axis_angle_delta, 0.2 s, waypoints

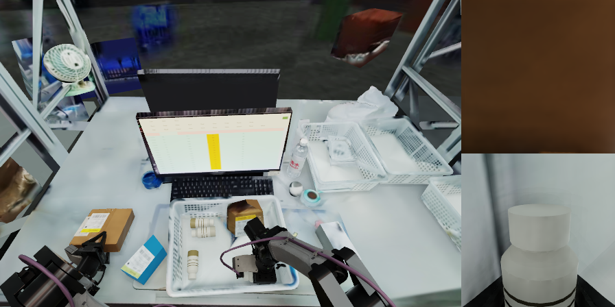R 173 -103 26, -11 11 -99, 99 2 -11, 38. L 288 446 55, 95 -6 -30, 30 0 95, 47. Camera -55 -6 880, 68 0 -73, -1 -100 0

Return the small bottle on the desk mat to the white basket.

right position: 0.0 0.0 0.0; rotation: 0.36 0.27 0.89 0.2; gripper: 3.2
left position: 0.0 0.2 0.1; rotation: -0.32 -0.08 0.95 0.4; gripper: 4.0
